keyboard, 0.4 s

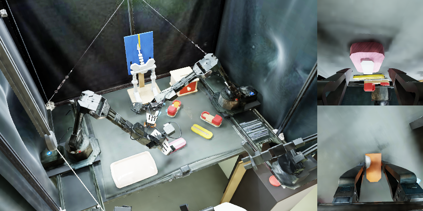R -67 1141 921, -31 95 3, 11 0 99, 35. L 62 1117 756, 60 71 37, -53 0 85, 61. Camera 1153, 0 73 68, 100 0 0

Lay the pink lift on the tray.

R> a2 r4 s1 x13 L> f7
